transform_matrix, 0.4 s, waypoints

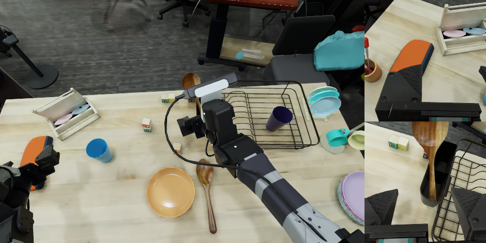R 489 -83 192, 79 15 -60, 28 -95 13, 88. L 360 442 213, 81 37 -46, 41 -91 0, 93. Camera 147 -1 777, 47 -3 -88, -6 -100 0
right matrix: 0.548 0.282 0.787 0.489 0.270 -0.951 0.153 -0.083 0.792 0.129 -0.597 0.192; gripper: 0.088
left matrix: 0.414 0.414 0.811 0.360 0.190 -0.910 0.368 0.442 0.890 0.001 -0.456 0.213; gripper: 0.093

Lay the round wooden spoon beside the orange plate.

right matrix: 0.350 0.322 0.880 0.557 0.273 -0.933 0.233 -0.069 0.896 0.158 -0.414 0.221; gripper: 0.091
left matrix: 0.414 0.414 0.811 0.360 0.191 -0.910 0.367 0.442 0.890 0.002 -0.456 0.213
